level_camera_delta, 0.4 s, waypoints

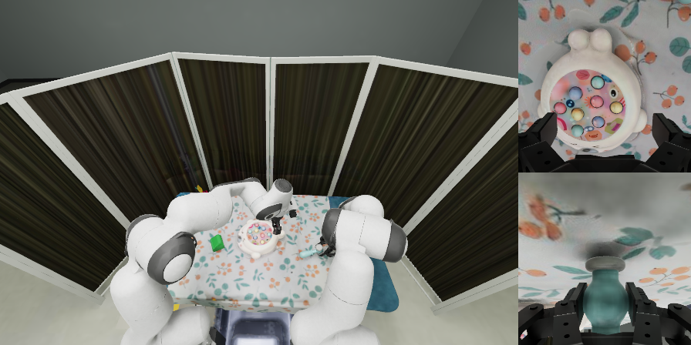R 288 1097 492, -74 65 -15, 17 -3 -98, 35. L 40 937 555, -10 99 9, 22 11 -97, 85. Camera 1139, -2 72 70, 100 3 0

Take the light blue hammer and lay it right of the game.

R502503505504499501465 L500500500500500500499
